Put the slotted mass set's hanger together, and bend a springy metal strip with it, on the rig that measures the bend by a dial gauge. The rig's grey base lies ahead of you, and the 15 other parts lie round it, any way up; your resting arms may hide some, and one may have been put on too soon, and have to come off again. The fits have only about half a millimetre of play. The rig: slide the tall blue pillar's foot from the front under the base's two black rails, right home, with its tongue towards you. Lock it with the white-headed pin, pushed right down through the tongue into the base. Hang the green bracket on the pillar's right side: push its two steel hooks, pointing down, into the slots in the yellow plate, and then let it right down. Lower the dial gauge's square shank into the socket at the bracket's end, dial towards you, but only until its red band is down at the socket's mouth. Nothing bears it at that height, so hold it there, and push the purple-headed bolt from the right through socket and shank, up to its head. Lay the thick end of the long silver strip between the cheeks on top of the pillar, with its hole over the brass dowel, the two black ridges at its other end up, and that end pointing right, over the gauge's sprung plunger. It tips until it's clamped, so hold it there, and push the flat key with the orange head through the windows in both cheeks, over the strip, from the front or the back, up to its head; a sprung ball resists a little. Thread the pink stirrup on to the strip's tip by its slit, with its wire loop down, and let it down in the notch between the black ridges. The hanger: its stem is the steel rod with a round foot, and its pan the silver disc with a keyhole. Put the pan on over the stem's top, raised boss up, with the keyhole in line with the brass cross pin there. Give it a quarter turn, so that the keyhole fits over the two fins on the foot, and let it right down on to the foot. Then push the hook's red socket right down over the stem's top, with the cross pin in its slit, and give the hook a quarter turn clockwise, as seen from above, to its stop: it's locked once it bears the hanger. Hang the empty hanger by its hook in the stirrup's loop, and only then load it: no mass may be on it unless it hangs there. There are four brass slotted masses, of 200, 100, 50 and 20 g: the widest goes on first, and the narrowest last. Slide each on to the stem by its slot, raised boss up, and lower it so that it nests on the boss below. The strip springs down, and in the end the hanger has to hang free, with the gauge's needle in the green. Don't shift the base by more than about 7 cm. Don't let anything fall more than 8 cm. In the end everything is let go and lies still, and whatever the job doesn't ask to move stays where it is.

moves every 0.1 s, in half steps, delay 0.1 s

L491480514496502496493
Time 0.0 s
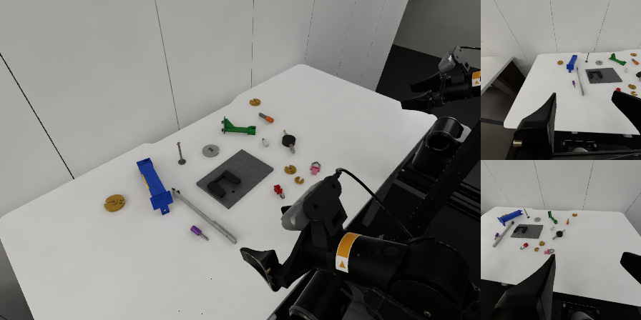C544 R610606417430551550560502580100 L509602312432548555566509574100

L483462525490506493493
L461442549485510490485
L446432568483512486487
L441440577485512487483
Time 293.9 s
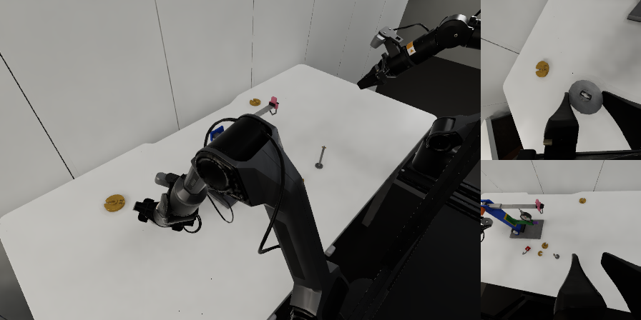C544 R584605433443575533560510579039 L447661359456576548587550500059

L561496474514506486490
L543496484513506490490
L547496488513506490490
L557496490514508486490
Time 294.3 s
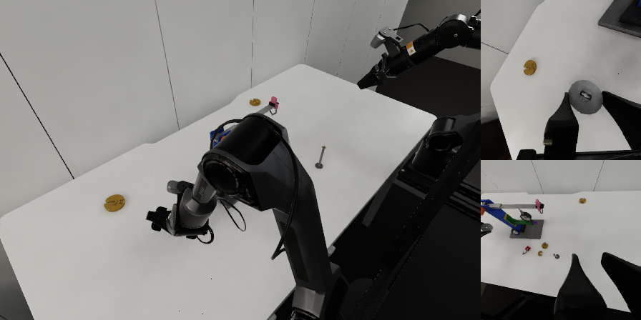C544 R584605433443575533560510579039 L457662355465577552590543498059

L571498487514508483490
L548496492512506486490
L551498498512508486490
L559500504513510482490
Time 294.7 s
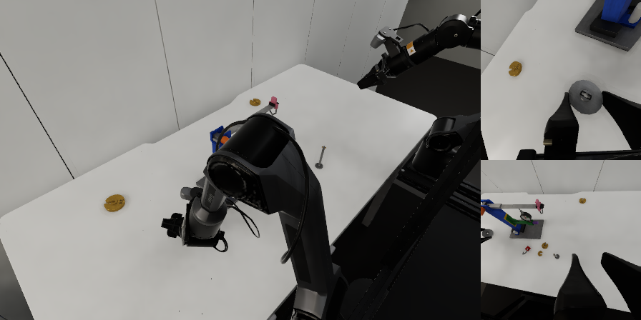C544 R584605433443575533560510579039 L468663353474578557594534495059

L573504504515514478490
L579506507515516475490
L582506510516518473490
L573506510513516473490
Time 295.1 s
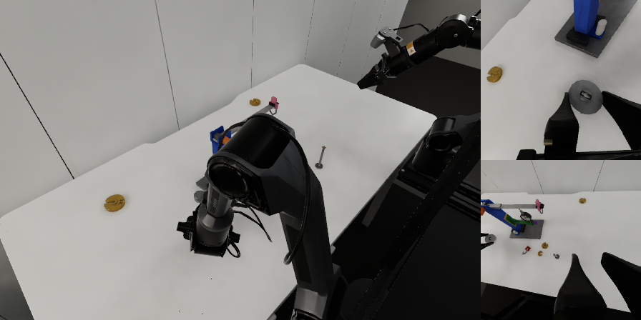C544 R584605433443575533560510579039 L481664353490577564597522488059

L576508507512516472490
L573506504510514470490
L571506504509514472490
L549504502507510479490
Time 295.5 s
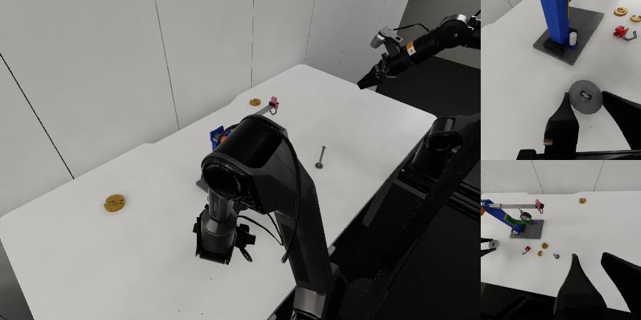C544 R584605433443575533560510579039 L493665353506574567598509480059

L535512502507506485490
L527520502506504486490
L523522503506504489490
L514516503504502493490
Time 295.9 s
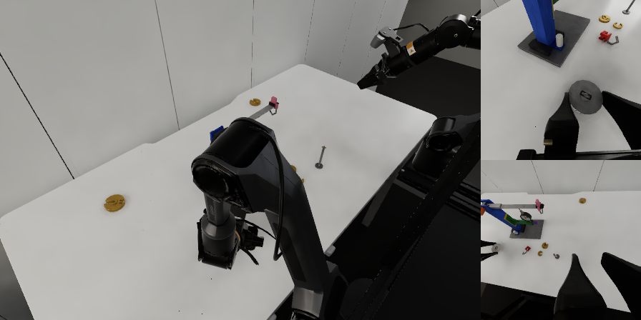C544 R584605433443575533560510579039 L498668353514572568597503477059

L507514504504500496490
L503514503
L501516504
L501516504
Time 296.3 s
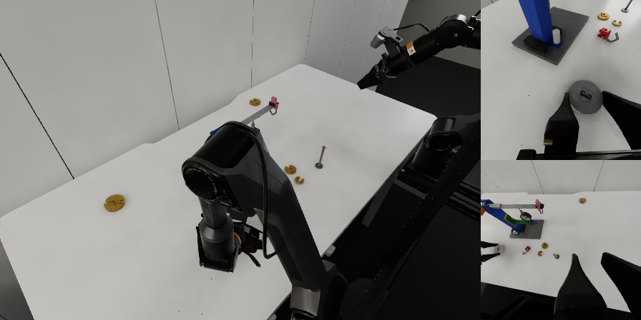C544 R584605433443575533560510579039 L499670353515572568597502477059

L499514504
L499508504504500499504
L497504506
L499502504503500497508
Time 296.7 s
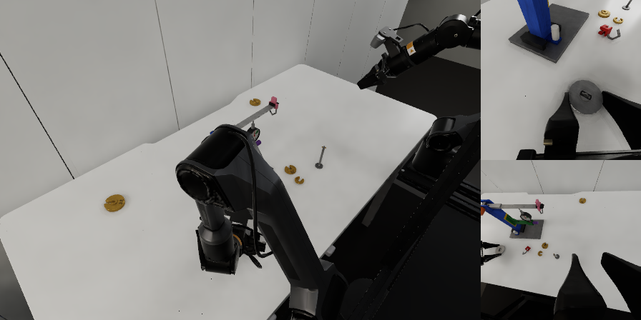C544 R584605433443575533560510579039 L500672353515571569597502477059

hold
L497502500501498499514
hold
L499502501501498499496
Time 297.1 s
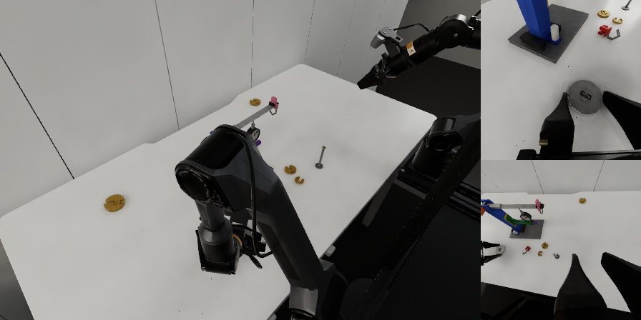C544 R584605433443575533560510579039 L500672353515571569597501477072

L496500501501500499489
hold
hold
L500498500500500500510
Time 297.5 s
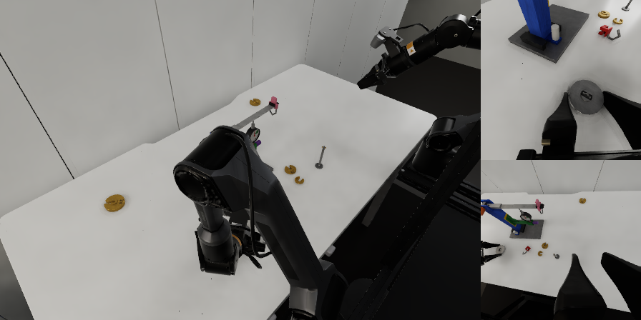C544 R584605433443575533560510579039 L499672353515571569597501477061

L500498500500500500510
L500498500500500500505
hold
hold
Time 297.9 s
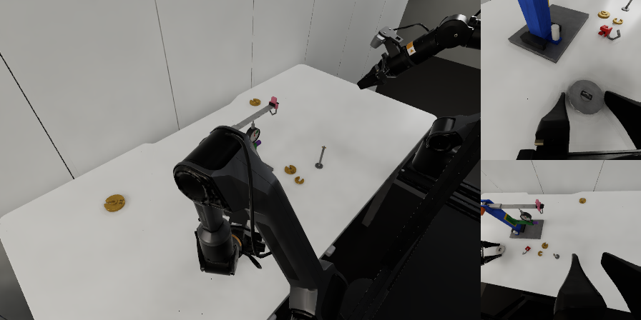C544 R584605433443575533560510579039 L500672353516571569597501477071

hold
L496482484
L494466467
L495456463493490501500
L504456463484480498500
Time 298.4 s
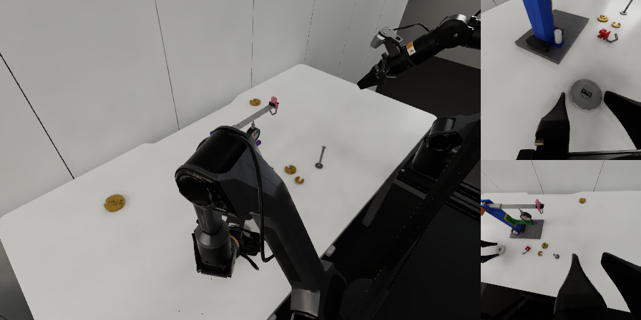C544 R584605433443575533560510579039 L498667351514570570598502478071

L508470476476470498500
L507482487472464497500
L509488495470460498500
L507488496473456498500
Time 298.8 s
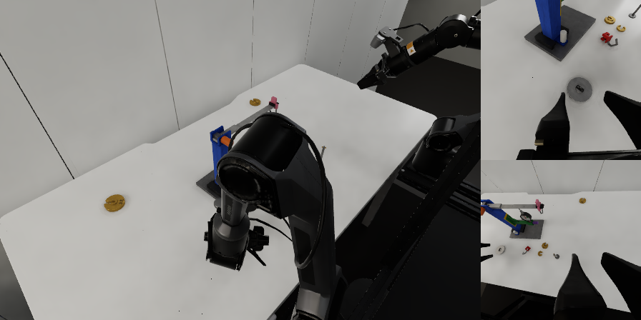C544 R584605433443575533560510579039 L499662349504578562600499495071

L506494497475458500500
L506500500476460498500
L503510497483472500500
L499514499492484500500
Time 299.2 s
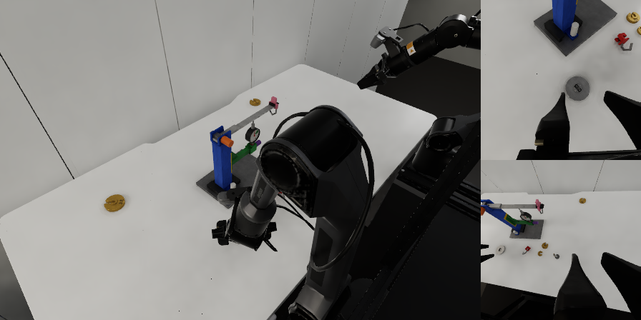C544 R584605433443575533560510579039 L501662350493585551599499516071

L494516500496494501500
L499520499
L501518501
L503510503
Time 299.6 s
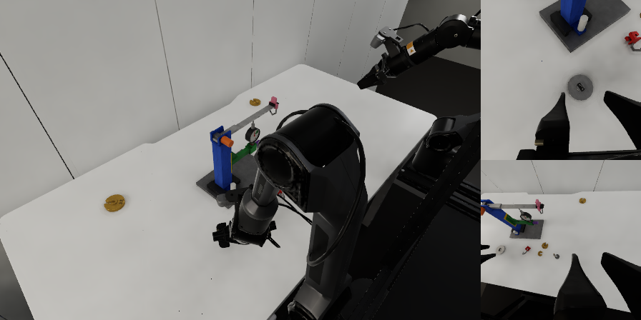C544 R584605433443575533560510579039 L500664349491586550598499519071

L503506503
L501504501
L501504501
L501502501
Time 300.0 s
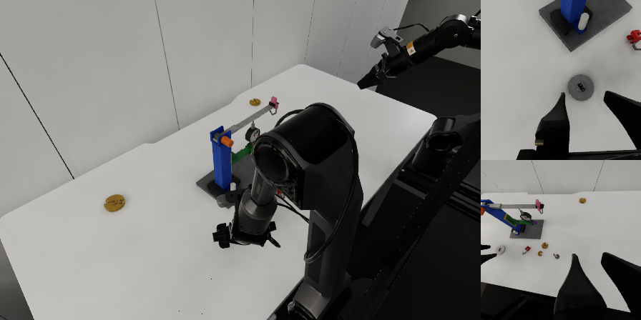C544 R584605433443575533560510579039 L500664350491586550598500519071

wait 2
L500516508
L500526514
L498528518
L495522518
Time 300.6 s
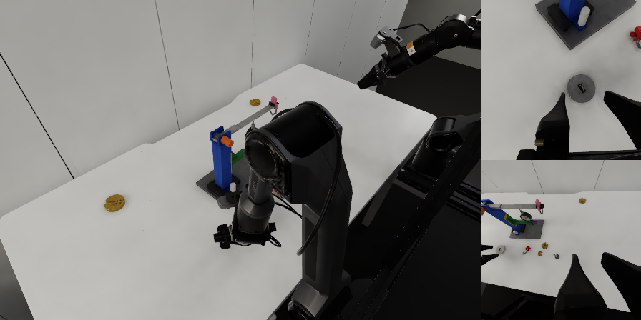C544 R584605433443575533560510579039 L500668351492587549598499518071

L496512513
L497510508
L498510510
L498512510
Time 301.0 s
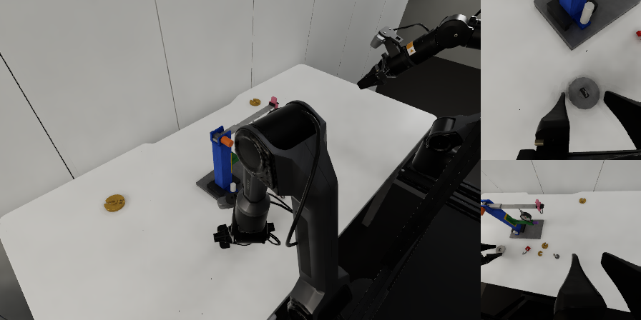C544 R584605433443575533560510579039 L500671353491587549598499519071

L498510510
L498508507
L498506507
L499504504
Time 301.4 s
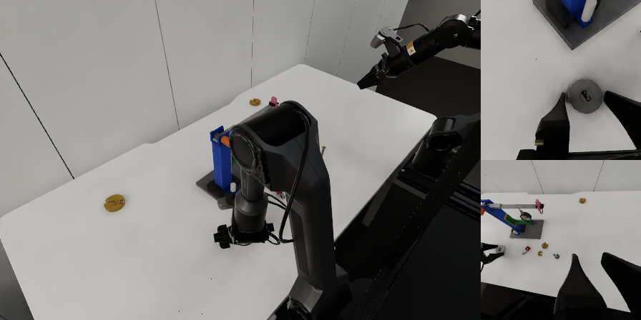C544 R584605433443575533560510579039 L500672354491587549598499518071

L499500504
L500500503501500501492
L500500503501500501492
L501500501501502501492
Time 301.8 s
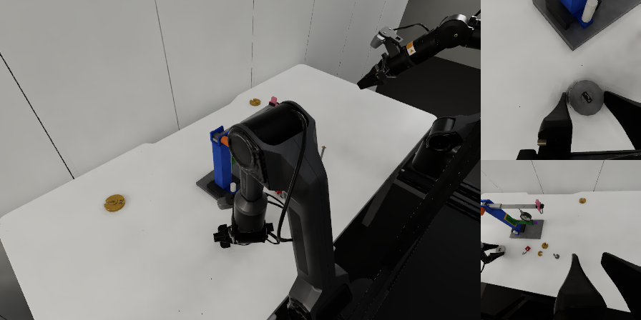C544 R584605433443575533560510579039 L499673354491586550598500518063

L500500500500500500495
L500500500500500500493
L501502499500500500495
L501500499500500500492
